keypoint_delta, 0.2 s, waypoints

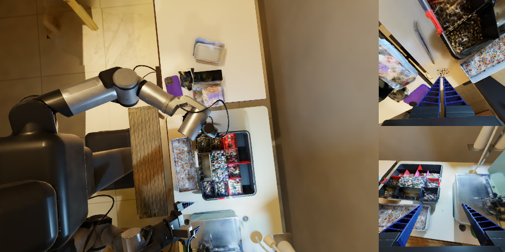R 26 877 -341, 78 59 18, 21 1 -98, 103. L 14 962 56, 2 100 -1, -46 0 -89, 9. Camera 1039, 0 100 5, 100 0 0

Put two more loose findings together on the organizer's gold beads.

L509482471517498493516498484
